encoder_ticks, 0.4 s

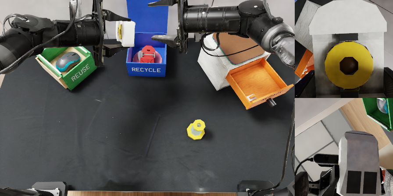R joints 14 109 -86 83 57 16, 425 -12 303, 26 93 -25, -53 -8 -84, 76. L joints -11 97 -72 -74 49 -25, 403 69 288, 40 -81 -43, 63 -10 77, 60. Camera -1 -5 718, 44 3 -90, 0 -100 -3
2206,3288,1069,2987,2700,2232,76,1923,3154,1223,1210,2611,1758,60

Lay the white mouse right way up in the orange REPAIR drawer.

2208,3334,1035,3031,2748,2264,76,1929,3157,1216,1117,2637,1795,49
